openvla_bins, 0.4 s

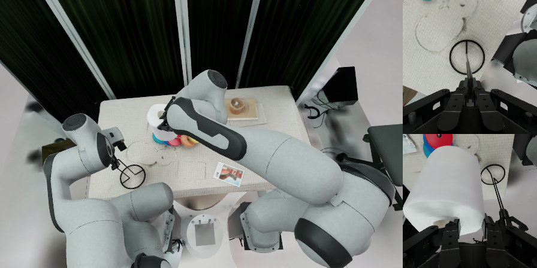R -152 -45 853, -60 34 72, -6 88 -47, 29. L -359 121 923, 2 48 88, 56 72 -41, 4. Camera 1130, 0 -46 -89

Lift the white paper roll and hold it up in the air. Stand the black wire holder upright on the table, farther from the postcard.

127 128 128 128 127 127 1 128 129 129 127 128 128 114
